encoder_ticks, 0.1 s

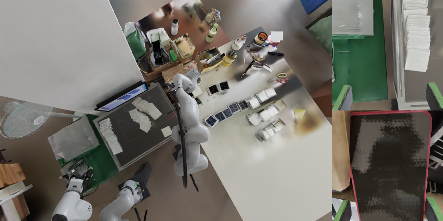R joints -14 33 -18 -95 38 107 28, 591 -508 139, 3 50 -87, -96 -22 -17, 91. L joints 6 -62 7 -161 2 126 10, 344 373 380, 45 1 -89, 3 -100 0, 91. Camera 319 -275 1364, 13 -7 -99, -49 -87 0
1894,2426,1838,970,2486,3264,2369,91,2117,1344,2129,216,2076,3481,2165,91

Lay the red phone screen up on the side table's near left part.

1902,2413,1834,948,2484,3282,2359,91,2117,1344,2129,216,2076,3481,2165,91
